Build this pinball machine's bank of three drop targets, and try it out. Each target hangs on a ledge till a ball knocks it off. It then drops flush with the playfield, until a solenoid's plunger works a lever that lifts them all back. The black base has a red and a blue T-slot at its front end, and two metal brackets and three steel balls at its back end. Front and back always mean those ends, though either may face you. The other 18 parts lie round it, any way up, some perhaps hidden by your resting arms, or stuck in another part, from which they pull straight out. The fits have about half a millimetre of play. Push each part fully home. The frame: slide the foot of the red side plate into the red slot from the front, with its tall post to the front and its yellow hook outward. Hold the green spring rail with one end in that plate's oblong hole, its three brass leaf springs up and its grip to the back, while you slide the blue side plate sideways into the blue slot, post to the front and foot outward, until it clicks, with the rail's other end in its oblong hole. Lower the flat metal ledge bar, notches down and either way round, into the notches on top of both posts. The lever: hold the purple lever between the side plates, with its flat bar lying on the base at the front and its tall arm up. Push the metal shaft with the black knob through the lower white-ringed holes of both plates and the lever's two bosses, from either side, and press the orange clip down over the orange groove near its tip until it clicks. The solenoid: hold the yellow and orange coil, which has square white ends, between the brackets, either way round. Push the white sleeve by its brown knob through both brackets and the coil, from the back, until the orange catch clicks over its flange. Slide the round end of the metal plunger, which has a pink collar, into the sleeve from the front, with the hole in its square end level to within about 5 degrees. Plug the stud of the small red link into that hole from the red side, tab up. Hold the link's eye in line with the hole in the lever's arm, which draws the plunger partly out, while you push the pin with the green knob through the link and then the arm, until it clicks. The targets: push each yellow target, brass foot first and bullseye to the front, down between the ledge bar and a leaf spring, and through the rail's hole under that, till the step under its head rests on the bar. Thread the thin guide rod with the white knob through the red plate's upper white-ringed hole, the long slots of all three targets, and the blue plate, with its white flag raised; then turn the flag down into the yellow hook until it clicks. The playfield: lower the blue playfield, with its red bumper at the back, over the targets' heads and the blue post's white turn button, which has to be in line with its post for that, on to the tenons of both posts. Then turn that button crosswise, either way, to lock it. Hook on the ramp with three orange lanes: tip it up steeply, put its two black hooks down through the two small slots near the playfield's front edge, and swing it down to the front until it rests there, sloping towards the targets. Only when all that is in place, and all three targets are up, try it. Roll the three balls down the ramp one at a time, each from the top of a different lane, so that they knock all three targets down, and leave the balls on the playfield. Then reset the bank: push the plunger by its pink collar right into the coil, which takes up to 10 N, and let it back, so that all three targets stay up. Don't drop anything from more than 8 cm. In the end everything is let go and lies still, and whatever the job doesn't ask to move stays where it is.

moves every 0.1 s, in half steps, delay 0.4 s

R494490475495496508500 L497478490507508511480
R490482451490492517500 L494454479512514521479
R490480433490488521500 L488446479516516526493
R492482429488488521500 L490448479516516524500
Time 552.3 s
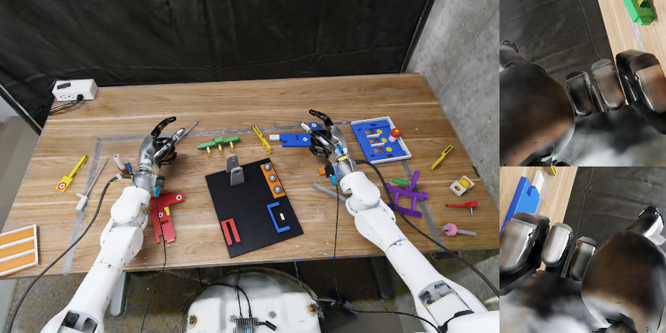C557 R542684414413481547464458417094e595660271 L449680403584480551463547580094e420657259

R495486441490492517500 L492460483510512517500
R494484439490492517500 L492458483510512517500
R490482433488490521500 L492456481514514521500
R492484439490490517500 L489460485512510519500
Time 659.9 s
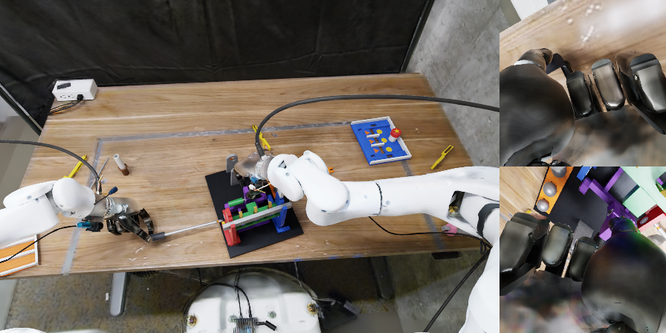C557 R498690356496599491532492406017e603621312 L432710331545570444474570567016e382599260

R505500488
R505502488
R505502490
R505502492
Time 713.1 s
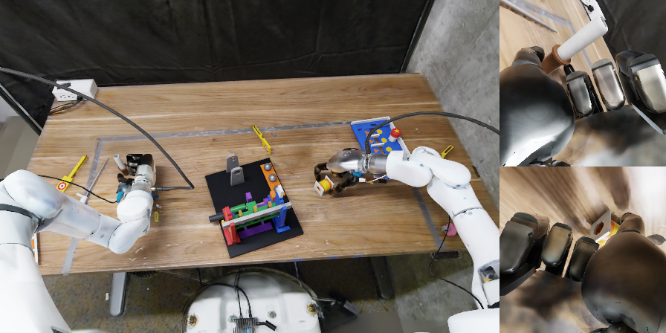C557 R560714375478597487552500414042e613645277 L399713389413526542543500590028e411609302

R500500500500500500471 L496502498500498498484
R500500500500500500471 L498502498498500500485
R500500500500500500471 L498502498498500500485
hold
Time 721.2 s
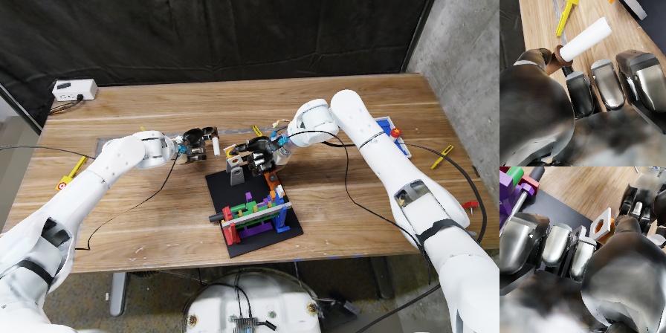C557 R489686383403525494476403493032e584635312 L474695412587512549481598509018e413631291

R504502500 L508510501495496489490
L506512497497498494490
Re525472510 L507512495498498496490
Re527468513 L507512495498498496490
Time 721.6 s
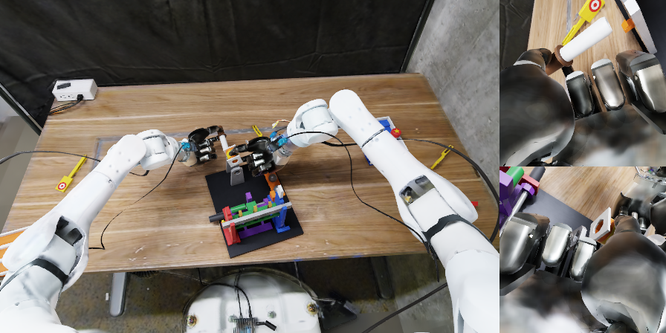C557 R489686383403525494475403493032e586633313 L477696414584503554496600501018e416632292

R510504503 L509512495498498496490
L504506496
hold
hold
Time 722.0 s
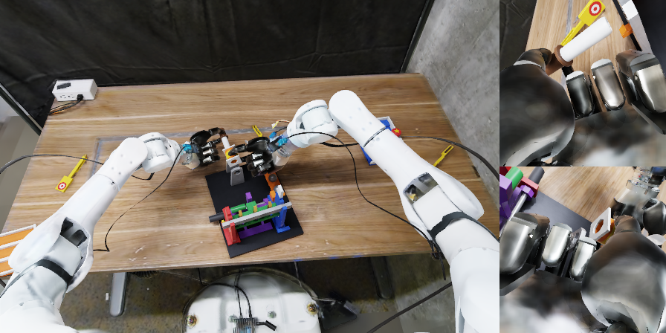C557 R489686383403525494476403493032e588631314 L479698413584500555500600499018e417634292

hold
hold
hold
hold
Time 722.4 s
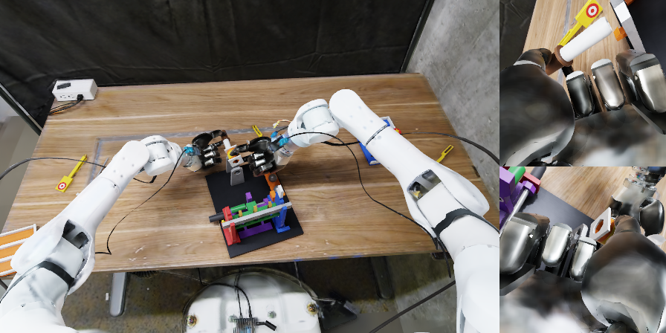C557 R489687383403525494476403493032e589629314 L479699412583500555501600499018e417635292

hold
hold
R498500502494500497490
R498502504486500495490
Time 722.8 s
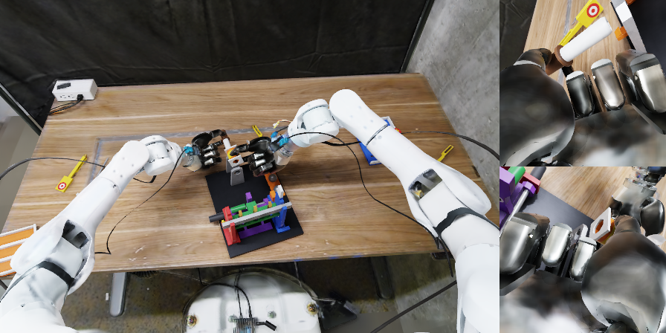C557 R489686383403525494476403493032e589628315 L479699412583500555501600499018e417635292

R495500506483500492490
R493498505483500492490e464446537
R493498505490498497490e481458526
R503500508
R504502502
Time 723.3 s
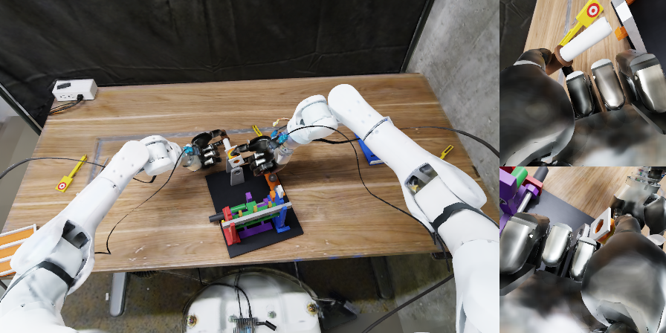C557 R490687383404527493473404501032e586625318 L479699412583500555501600499018e417635292

hold
hold
hold
R498506498
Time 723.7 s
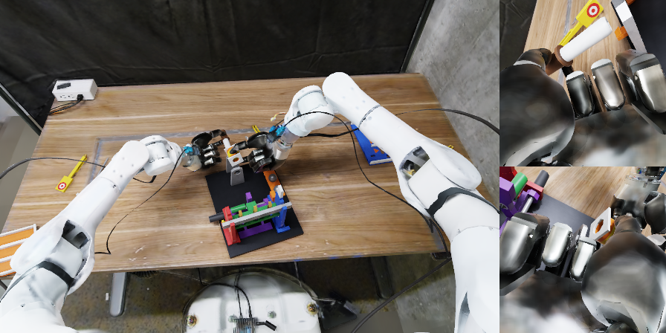C557 R489687384404528491472404505032e583620321 L479699412583500555501600499018e417635292

R498512498
R498514500506500501490
R498512504510500503490e523502492
R500512500514500505490e540508484
R510518499520502504490
R509514493512502503490
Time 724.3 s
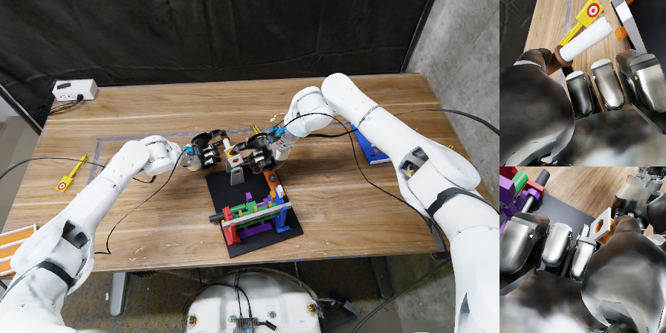C557 R489688384405528491471404503032e584621321 L479699412583500555501600499018e417635292

R509518491504500500490
R509522495
R510522497502500498490
R500500500500500500490
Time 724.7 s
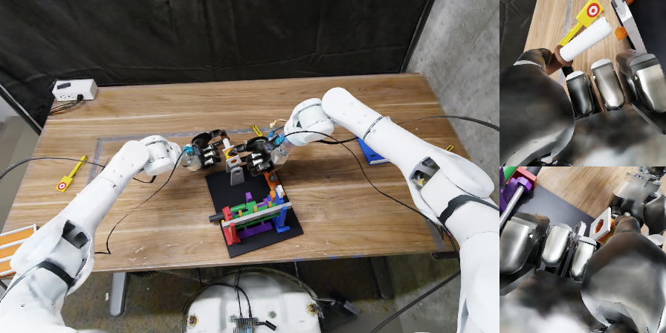C557 R488689384403524494476403493032e590623318 L479699412583500555501600499018e417635292

R500500500
hold
hold
hold
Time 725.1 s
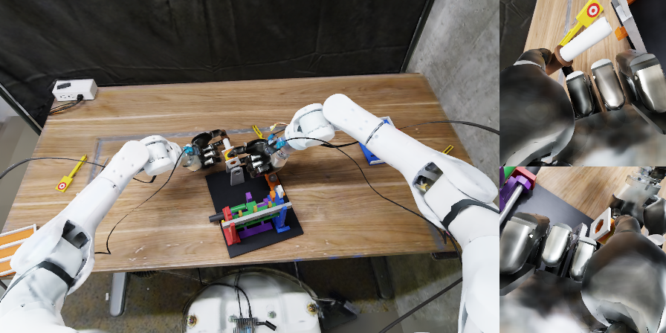C557 R487689384403523494477403492032e591624317 L479699412583500555501600499018e417635292

R502494500502500500490
R502484500
R502486502
R500490504
R502494504
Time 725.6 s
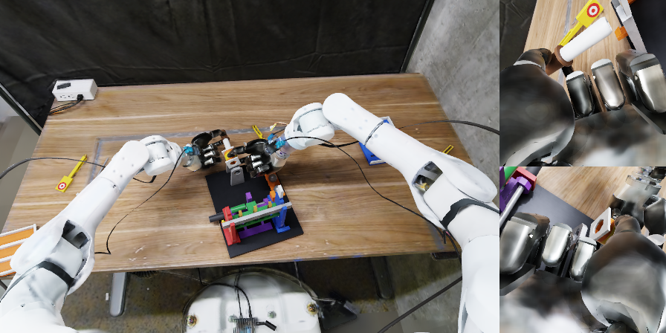C557 R487689384403524494476403492032e591624317 L479699412583500555501600499018e417635292

R500494502
R500496502
R500496502
R502496502
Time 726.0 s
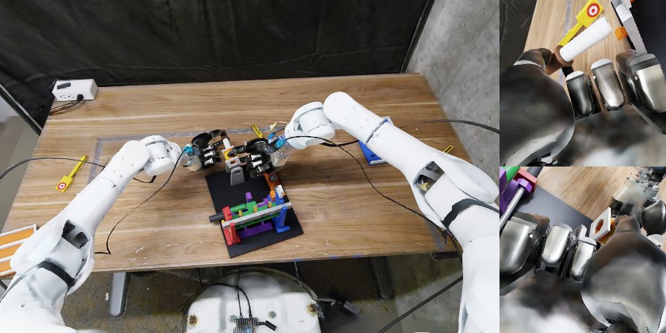C557 R487688384403524494476403491032e591624317 L479699412583500555501600499018e417635292

hold
hold
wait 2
R502500500492500497490
R506500501485500493490
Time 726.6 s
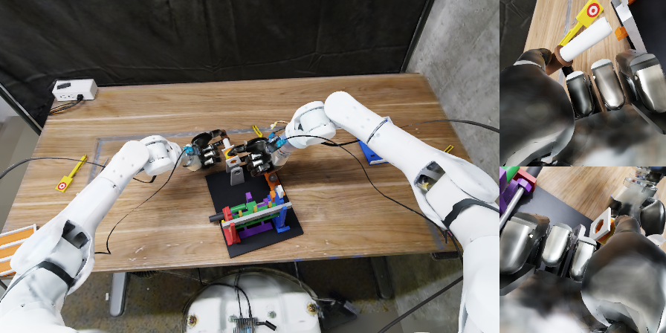C557 R487688384403524494477403491031e590623318 L479699412583500555501600499018e417635292

R506498503483500490490
R504494502483500492490
R502498502490500495490
Re491484509
R498502498e497488506
hold
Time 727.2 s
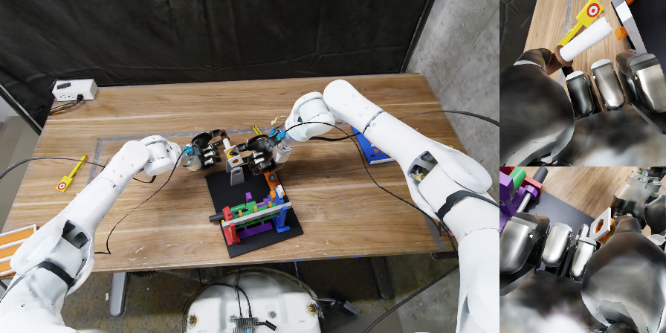C557 R489687384404528492472404503031e587620320 L479699412583500555501600499018e417635292

hold
hold
hold
R500502498
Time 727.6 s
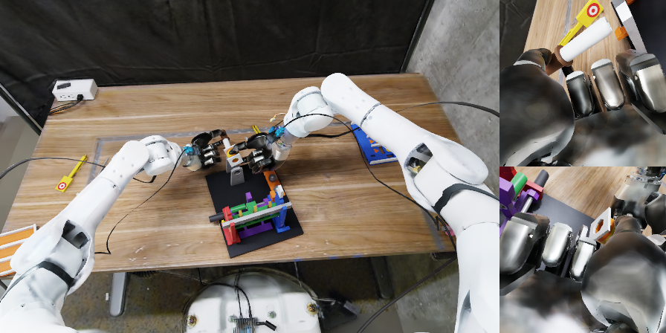C557 R489687384404528491471404504031e585618322 L479699412583500555501600499018e417635292

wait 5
R500506500
R500510500
R500514502504500500490
R498514502508500503490
R500516498514500505490
R506518499518500506490e544518476
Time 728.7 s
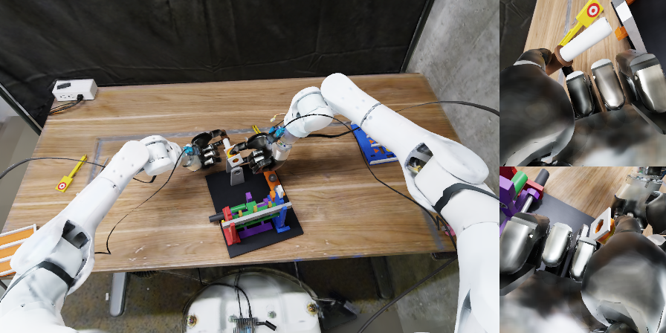C557 R489688384405528491471404504031e586618322 L479699412583500555501600499018e417635292

R508518499514502503490e534510483
R509520493
R509526493502500498490
R509524495
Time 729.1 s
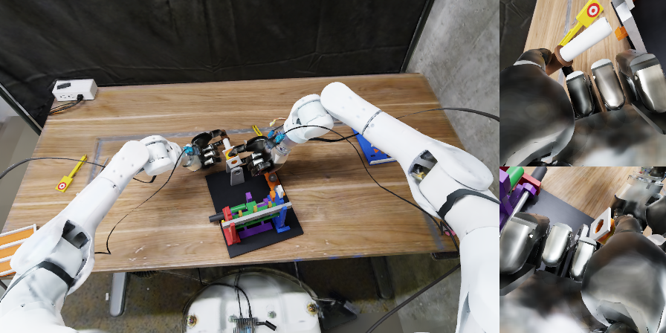C557 R488689385403525493475403495031e589620320 L479699412583500555501600499018e417635292

R511530493
R500500500500500500490
hold
hold
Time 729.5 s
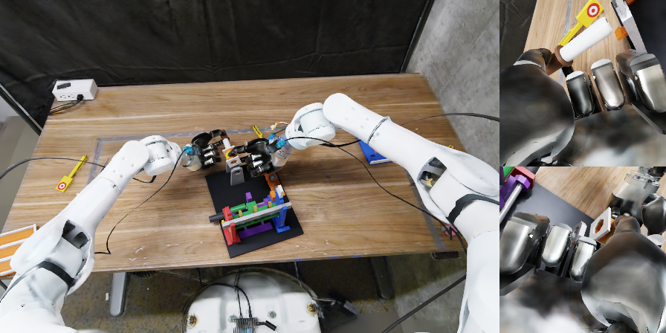C557 R487689385403523495477403491031e592621318 L479699412583500555501600499018e417635292

hold
hold
R500494500
R500486500
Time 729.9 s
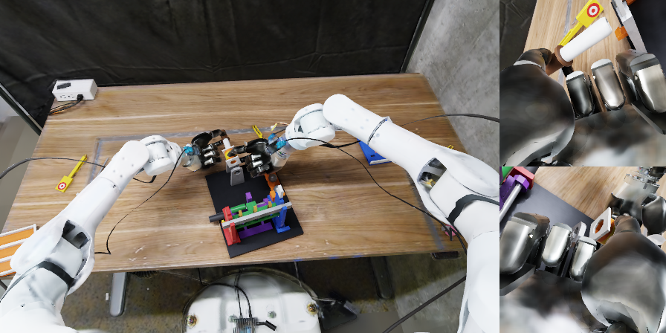C557 R487689385403523495478403492031e592621318 L479699412583500555501600499018e417635292

R500488500
R498490502
R498494502
R498494502
R498494502
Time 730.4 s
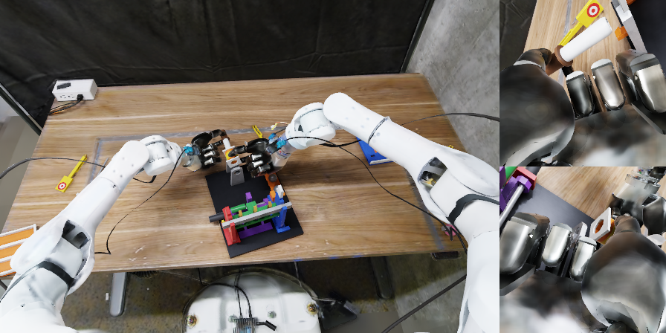C557 R488688384403524495477403492031e592621318 L479699412583500555501600499018e417635292

R498494502
R498496502
hold
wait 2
R502498500492500497490
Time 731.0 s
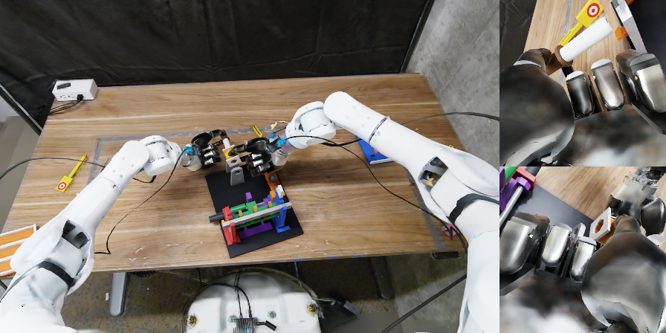C557 R488688384403524495477403492031e592620319 L479699412583500555501600499018e417635292

R506498499485498493490
R504498498483498490490
R502498498481498490490
R500500498489498493490
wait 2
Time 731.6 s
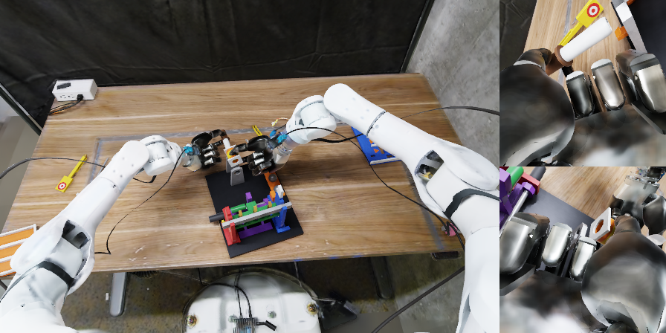C557 R489687384404526492473404500031e589618321 L479699412583500555501600499018e417635292

R498504496
R498504496
R498502496
hold
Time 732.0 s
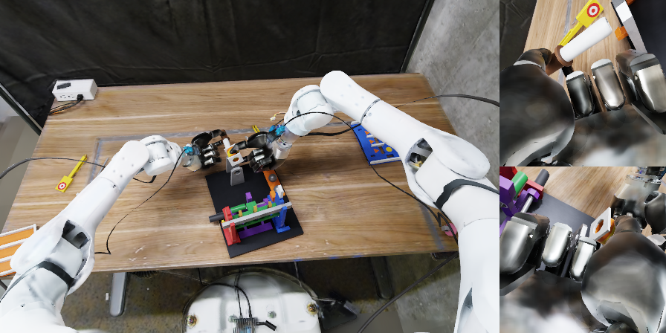C557 R489687384405529490471404505031e584615323 L479699412583500555501600499018e417635292

hold
hold
hold
hold
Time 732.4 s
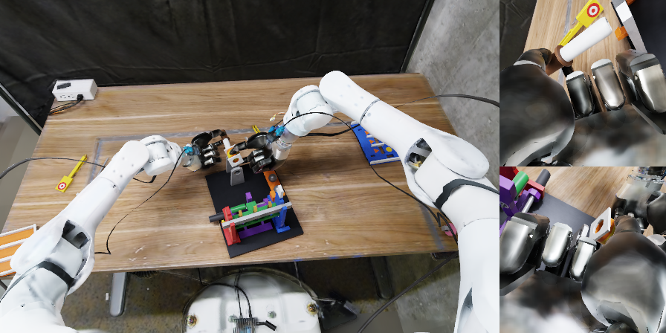C557 R489687384405529490471405505031e584615323 L479699412583500555501600499018e417635292

R502500500
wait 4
R502506500
R500510500
R500514502506502501490
R498512504510502503490
R502512498516500505490
R504512498519500508490
R504510498512502505490
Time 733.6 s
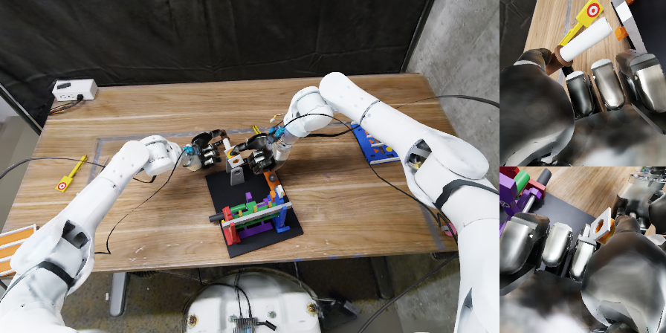C557 R489689384405529491471404503031e586617322 L479699412583500555501600499018e417635292

R504512498506502503490
R500512500
R500510500e504498498
R500510500
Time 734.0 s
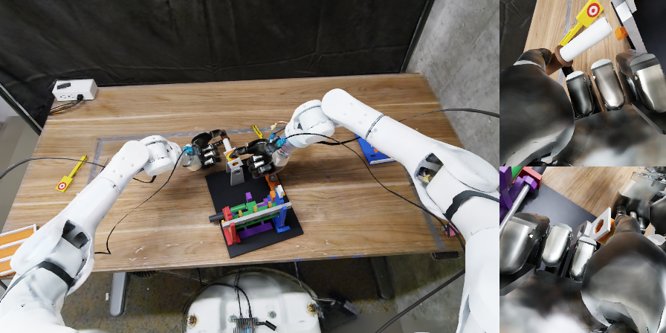C557 R489691384404526494474404494031e591620319 L479699412583500555501600499018e417635292

R502512500
R502510500
R502512500
R500516500
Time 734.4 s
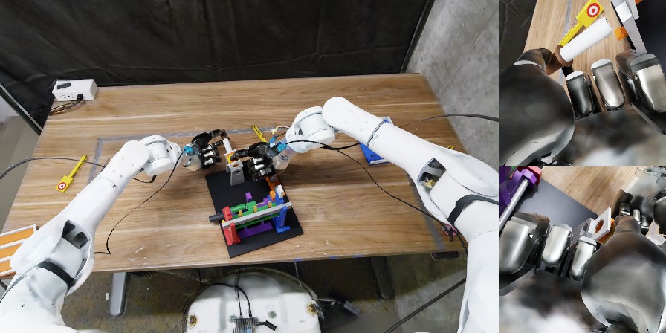C557 R489693383403525494475403492031e592621318 L479699412583500555501600499018e417635292

R500514500
R498512498
R498514498
R496514498
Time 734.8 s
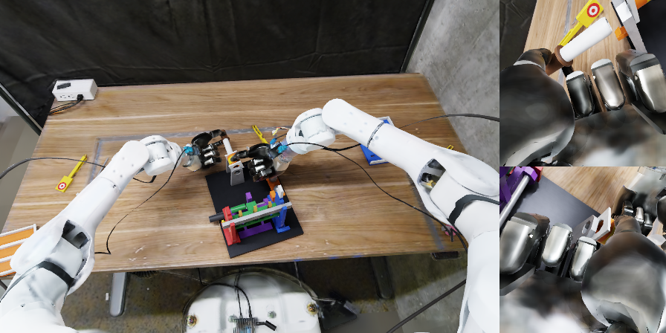C557 R490695384403526494475403492031e592622318 L479699412583500555501600499018e417635292

R496514498
R496510498
R498510498
R498506498
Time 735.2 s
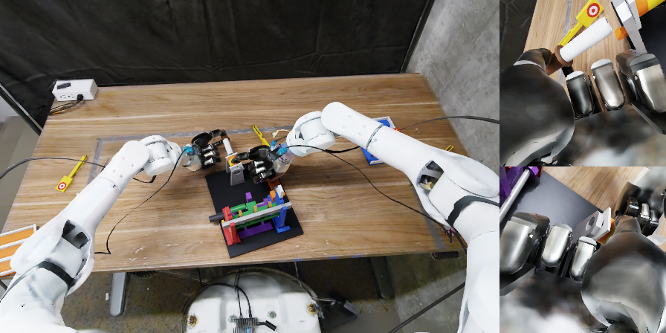C557 R490697384403526495475404492031e592622317 L479699412583500555501600499018e417635292

R498504498
R498502498
R498502498
R498502498
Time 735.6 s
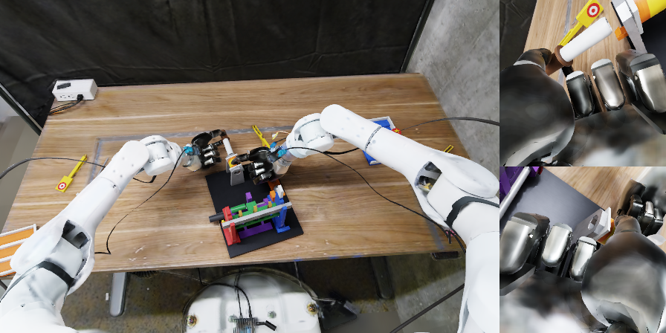C557 R489699384403525495475403492031e591623317 L479699412583500555501600499018e417635292

hold
R498502498 L503500494
R498504500 L503500488
L501500490
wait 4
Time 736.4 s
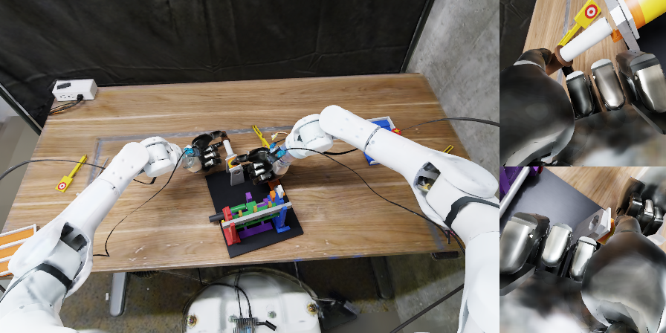C557 R489699383403526494475404492031e591623317 L479699411583500555501600499018e416635291

R500498500 L502500496
R500496500 L505500490
L505500488498498500490
L505500486
L505500486
L505500486
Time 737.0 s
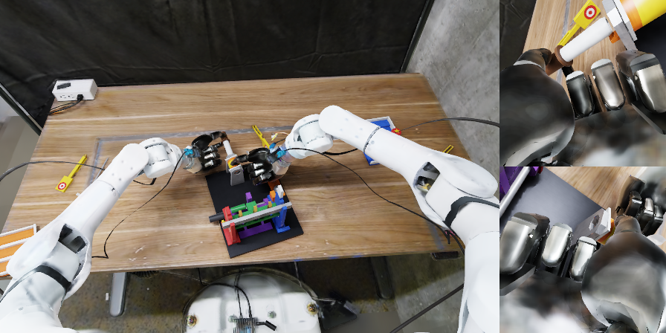C557 R489699383404526494475404492031e591623317 L480699410583500556501600498018e416636289

L505500486
L505500486
L507500487
L507500487
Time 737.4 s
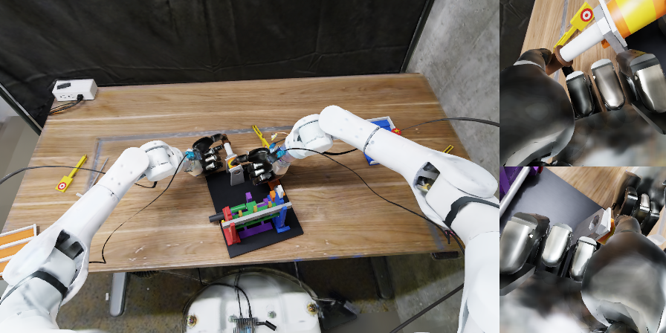C557 R489699383404526494475404492031e591623317 L480699407583500556501600498018e414637287

L505500486
L505500488
L505500488
L505500486
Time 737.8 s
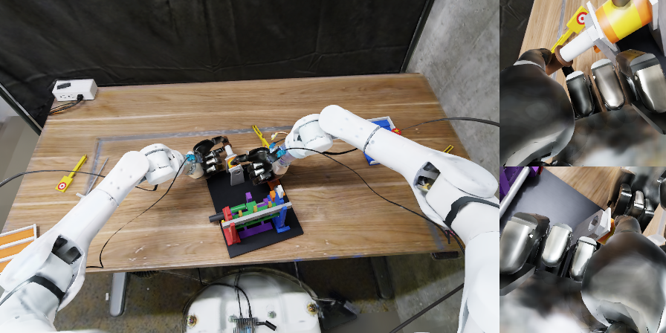C557 R489699383403526494475404492031e591623317 L481699405583500556501600498018e413638285

L505500486
L505500488
L505500486
L505500490
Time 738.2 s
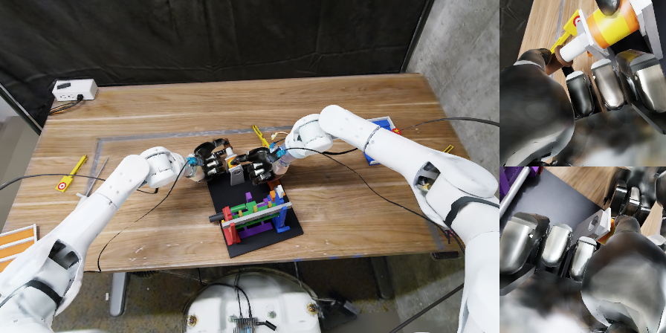C557 R489699383403526494475404492031e591623317 L482699403583500556501600498018e412638284

L503500492
L503500492
L503500490
L503500492
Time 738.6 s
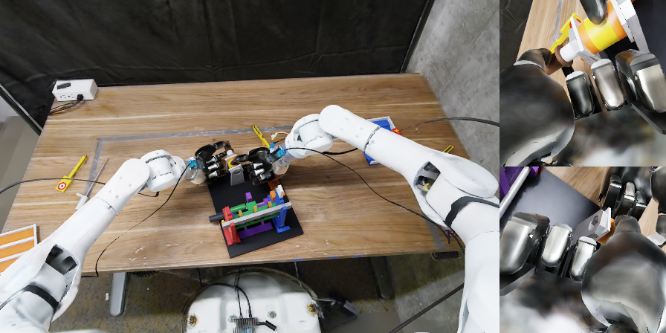C557 R489699383403526494475404492031e591623317 L483699400583500556501600498018e411639282

L502500496
hold
hold
hold
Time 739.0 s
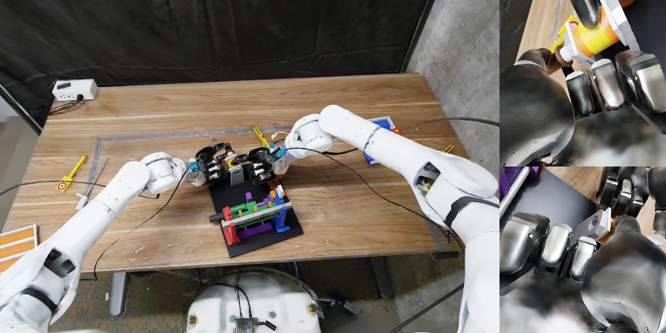C557 R489699383403526494475403492031e591623317 L483699399583500556501600498018e411639281

R498500500500500500514
R498500500500500500509
R498500500500500500518
R498500502502500500512
R498500504502500500506
hold
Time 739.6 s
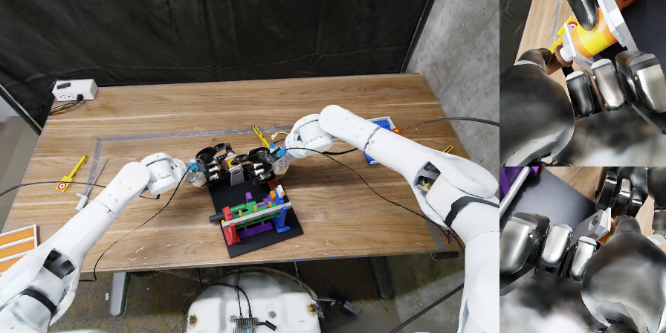C557 R489699383404526494475404493035e591623317 L483699399583500556501600498018e410640281

hold
hold
R500498496500500500511
R503496490500500500511
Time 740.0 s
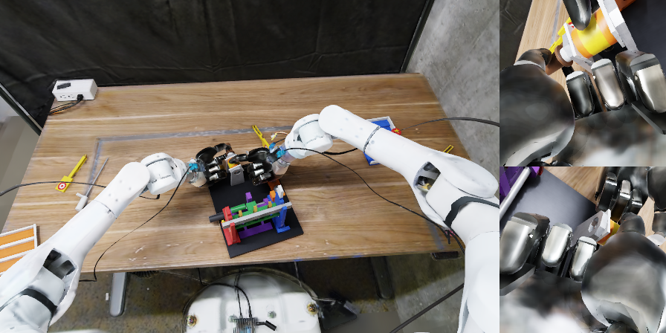C557 R489699383404526494475404492046e591623317 L483699399583500556501600498018e410640281

R505496492500500500506
R506498501
R502498502
hold
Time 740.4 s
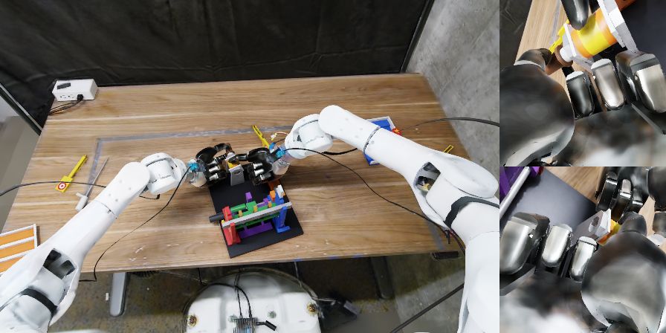C557 R489699382404526494475404492056e591623317 L483699399583500556501600498018e410640281

hold
R502498502
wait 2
L500500496
L503500492
L503500488
L505500488
L505500488
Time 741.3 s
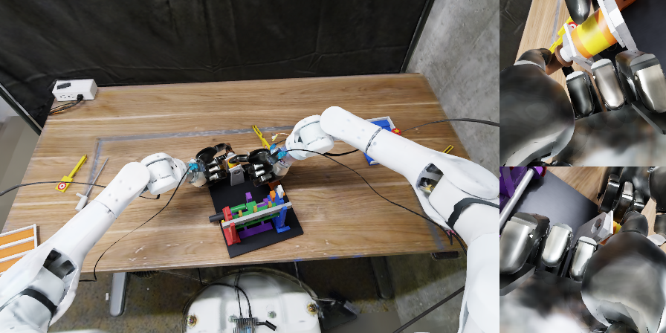C557 R489698382404526494475404492057e592623317 L483699399583500556501600498018e410640280

L505500488
L505502488
L505502490
L509506491
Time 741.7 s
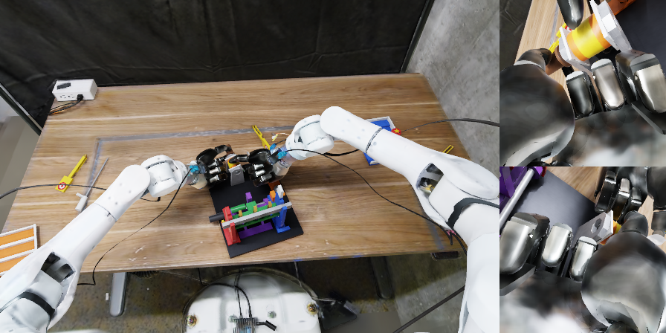C557 R489698382404526494475404492057e592623317 L484699397582500557501600498018e410640279

L500500500500500500490
hold
hold
hold
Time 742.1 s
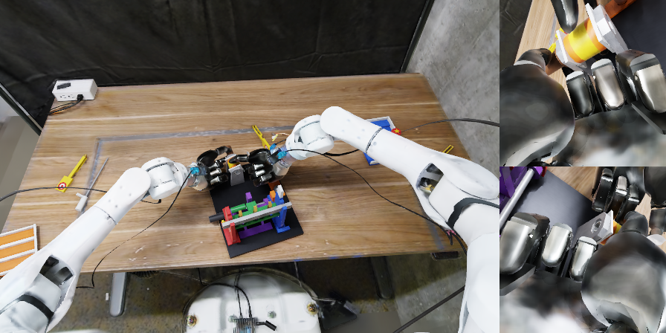C557 R489698382404526494475404492057e592623317 L484699396582500557501600498018e409641278

L503502494
L505502492
L507502491
L507502489
L507502489
L509502491
L509502491
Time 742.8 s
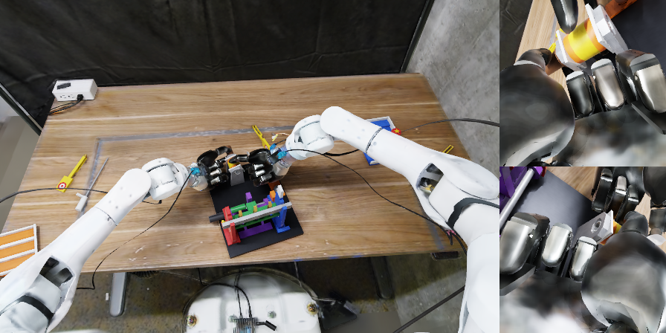C557 R489698382404526494475404492057e592623317 L484699396582500558501600499018e409641278

L509502491
L509502491
L509502491
L509502491
